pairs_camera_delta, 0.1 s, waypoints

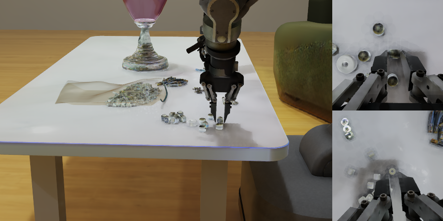R 133 -109 1528, -8 99 -7, -97 -7 23, 13. L 121 17 1131, 3 79 61, 100 3 -9, 19. Camera 365, 0 -96 -30

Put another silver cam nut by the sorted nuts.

R: position x=+0 y=-13 z=-4 rotation rx=+0.2 ry=+0.1 rz=+0.0 grip=-1 | L: position x=-1 y=-21 z=-9 rotation rx=+0.2 ry=-0.1 rz=+0.4 grip=-1
